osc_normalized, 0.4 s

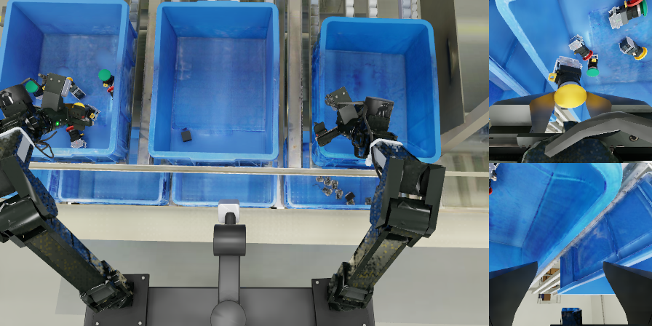R 455 -260 -88, 62 35 -71, -48 87 1, 83. L 460 401 -44, 64 -23 -73, 29 95 -5, 38. Camera -7 -29 851, 33 0 -94, 0 -100 0

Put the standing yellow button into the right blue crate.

[-0.073, 0.299, 0.062, 0.043, -0.184, 0.339, -1.00, -0.083, -0.315, 0.108, -0.022, -0.160, -0.366, 1.00]
